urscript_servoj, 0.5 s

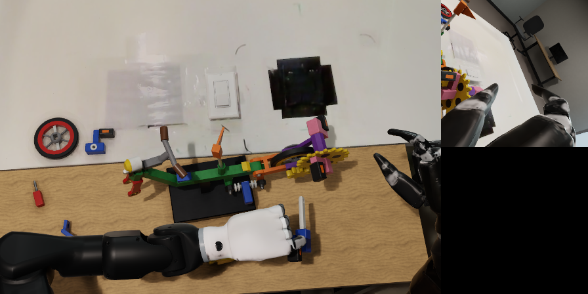R joints -23 -14 -40 -31 -27 -7 40, 410 -272 325, 73 67 -15, 49 -36 79, 39, tips 15 84 171, 14 137 190, 6 91 124, -8 97 116, -31 110 118. L joints -69 27 -84 -17 44 10 14, 308 -133 176, 13 -67 -73, -9 -74 67, 12, tips -11 101 161, -12 140 168, -3 110 116, 11 112 111, 35 114 109. Camera 139 15 1118, 35 -4 -94, -12 -99 0
servoj([-0.4056, -0.2525, -0.6940, -0.5476, -0.4729, -0.1226, 0.6933]) # right
rq_move(153) # right
set_thumb([0.015, 0.084, 0.171]) # right
set_index([0.014, 0.137, 0.190]) # right
set_middle([0.006, 0.091, 0.124]) # right
set_ring([-0.008, 0.097, 0.116]) # right
set_little([-0.031, 0.110, 0.118]) # right
servoj([-1.2060, 0.4791, -1.4692, -0.2931, 0.7743, 0.1729, 0.2399]) # left
rq_move(223) # left
set_thumb([-0.011, 0.101, 0.161]) # left
set_index([-0.012, 0.140, 0.168]) # left
set_middle([-0.003, 0.110, 0.116]) # left
set_ring([0.011, 0.112, 0.111]) # left
set_little([0.035, 0.114, 0.109]) # left

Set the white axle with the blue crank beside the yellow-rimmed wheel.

servoj([-0.4148, -0.2440, -0.6546, -0.5866, -0.4690, -0.1235, 0.6853]) # right
rq_move(137) # right
servoj([-0.9800, 0.6025, -1.2864, -0.4753, 0.9529, 0.2856, 0.2538]) # left
rq_move(255) # left
